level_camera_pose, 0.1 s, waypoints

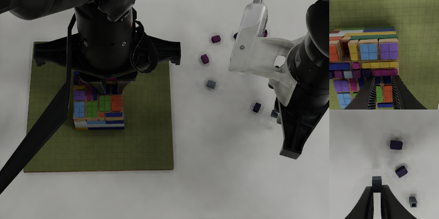R 183 630 280, -1 100 1, 30 0 96, 6. L -40 615 314, 1 100 -1, 100 -1 3, 14. Camera 680, 4 91 41, 100 -4 0
R546658320499600501530500596006 L490654329501600499600499503014

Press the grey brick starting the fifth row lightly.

R541655330492596526538479590001 L490646326506599492600493496014
